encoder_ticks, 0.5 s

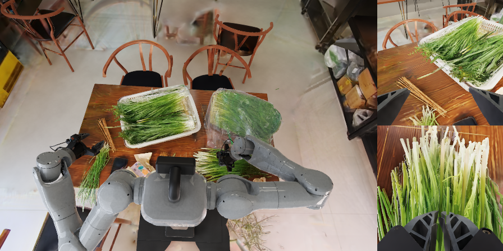R joints -124 6 96 -130 24 23 48, 241 -216 63, -3 34 -94, 100 8 0, 6. L joints 139 -60 -168 -128 -28 46 -69, 259 416 252, 76 -28 -59, -37 -93 -3, 79. Camera -148 -41 1213, 47 1 -88, 6 -100 2
639,2111,3139,566,2324,2307,2594,6,3635,1368,139,589,1724,2569,1265,79

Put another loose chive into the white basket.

536,1960,3448,515,2231,2393,2854,5,3635,1368,139,589,1724,2569,1265,79
